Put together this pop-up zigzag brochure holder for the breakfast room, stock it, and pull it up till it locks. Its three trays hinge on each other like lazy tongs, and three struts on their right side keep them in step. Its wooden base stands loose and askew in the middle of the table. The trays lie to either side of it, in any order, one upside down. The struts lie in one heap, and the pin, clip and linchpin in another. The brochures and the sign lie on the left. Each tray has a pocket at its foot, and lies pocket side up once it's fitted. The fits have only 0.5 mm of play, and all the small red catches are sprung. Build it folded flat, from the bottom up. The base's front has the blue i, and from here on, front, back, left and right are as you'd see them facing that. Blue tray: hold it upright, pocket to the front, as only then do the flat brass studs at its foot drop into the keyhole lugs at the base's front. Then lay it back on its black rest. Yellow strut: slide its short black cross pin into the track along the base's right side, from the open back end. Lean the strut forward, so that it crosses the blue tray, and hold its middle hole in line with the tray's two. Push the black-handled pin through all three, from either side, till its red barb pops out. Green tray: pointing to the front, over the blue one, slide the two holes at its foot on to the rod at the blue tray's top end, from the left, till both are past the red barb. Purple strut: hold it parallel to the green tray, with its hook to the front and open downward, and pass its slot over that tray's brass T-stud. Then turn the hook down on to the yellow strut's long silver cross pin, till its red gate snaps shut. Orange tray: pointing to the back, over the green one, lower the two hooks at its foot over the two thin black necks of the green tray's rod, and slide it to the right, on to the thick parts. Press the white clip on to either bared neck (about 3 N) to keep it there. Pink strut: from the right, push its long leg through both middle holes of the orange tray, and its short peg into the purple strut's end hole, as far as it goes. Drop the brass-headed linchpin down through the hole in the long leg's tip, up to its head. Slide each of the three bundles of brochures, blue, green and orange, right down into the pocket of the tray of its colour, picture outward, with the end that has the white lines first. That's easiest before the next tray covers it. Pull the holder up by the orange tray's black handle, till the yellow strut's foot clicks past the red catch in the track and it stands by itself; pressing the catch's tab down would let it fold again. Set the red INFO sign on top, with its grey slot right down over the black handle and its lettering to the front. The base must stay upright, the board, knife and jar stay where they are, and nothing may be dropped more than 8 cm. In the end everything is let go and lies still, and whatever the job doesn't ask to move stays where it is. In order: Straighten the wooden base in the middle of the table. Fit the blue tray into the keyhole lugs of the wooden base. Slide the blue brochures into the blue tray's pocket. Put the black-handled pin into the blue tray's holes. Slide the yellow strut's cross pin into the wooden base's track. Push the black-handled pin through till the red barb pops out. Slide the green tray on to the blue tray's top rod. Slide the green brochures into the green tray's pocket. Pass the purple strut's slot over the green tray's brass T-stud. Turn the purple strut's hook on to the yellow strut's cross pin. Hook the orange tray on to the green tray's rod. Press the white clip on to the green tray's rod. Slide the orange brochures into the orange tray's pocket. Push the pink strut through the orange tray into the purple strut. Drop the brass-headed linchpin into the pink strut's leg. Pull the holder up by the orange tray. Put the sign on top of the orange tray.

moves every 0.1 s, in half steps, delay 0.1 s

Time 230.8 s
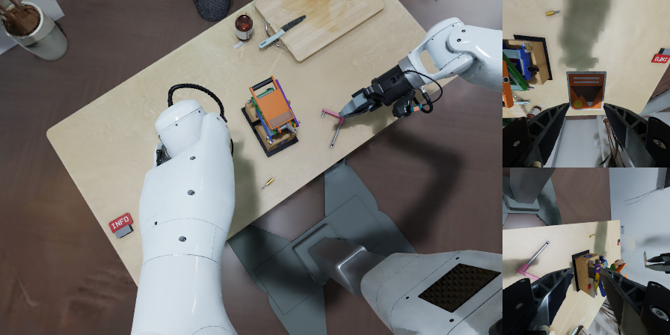C581 R557685313432566467438425476040e666623293 L467668296482594528416500446055e486571208

R505506497511494497500 L536478529505504503490
R504506499511492498500 L538484530503504503490
R510510502517490496500 L548488538503502503490
R512512501520490494500 L562488550505504503490
